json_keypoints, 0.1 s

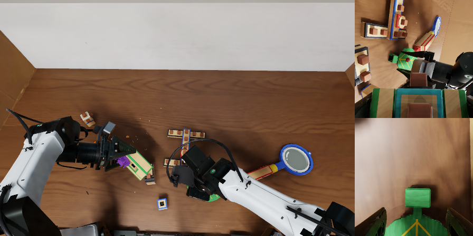R 183 -37 43, 5 24 -97, 98 -21 0, 52. L 240 171 185, 12 -87 -48, 15 -46 87, 64. Camera 54 4 754, 49 3 -87, 3 -100 -2
{"right": {"points": [177.3, -64.9, 159.1, 147.8, -29.0, 42.7, 218.4, -44.1, 42.6]}, "left": {"points": [225.0, 274.8, 242.9, 245.9, 151.2, 221.8, 233.6, 190.0, 148.7]}}

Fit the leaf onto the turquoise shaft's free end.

{"right": {"points": [178.5, -62.0, 152.0, 150.3, -25.1, 35.7, 220.1, -40.3, 35.9]}, "left": {"points": [224.9, 274.8, 242.9, 242.8, 160.6, 204.1, 236.5, 180.6, 166.3]}}
